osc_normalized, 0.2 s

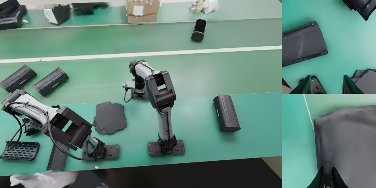R 330 -55 45, -11 1 -99, 97 -20 -11, 9. L 118 389 161, 0 0 -100, 94 -35 0, 37. Camera -155 -34 854, 52 -3 -85, -6 -100 0

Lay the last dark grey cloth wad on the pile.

[-0.007, 0.008, 0.010, 0.001, 0.003, -0.018, 1.00, 0.000, 0.000, 0.000, 0.000, 0.000, 0.000, 0.24]
